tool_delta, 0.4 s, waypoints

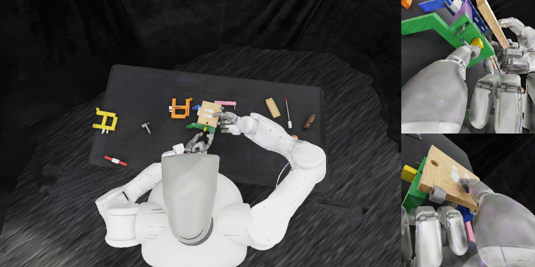R 56 1162 452, -97 3 24, -2 -100 4, 10, tips -40 -86 194, -40 -102 194, -24 -78 98, -3 -82 92, 18 -87 80. L 12 1199 365, 36 -17 92, 92 -7 -38, 18, tips -42 79 195, -42 104 194, -25 75 101, -5 78 96, 15 80 86. Camera 1288, -1 96 30, 100 1 0

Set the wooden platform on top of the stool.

R500497501500497499490t500500500r500500500 L500500500500500500502t500501500i500499500l500500500
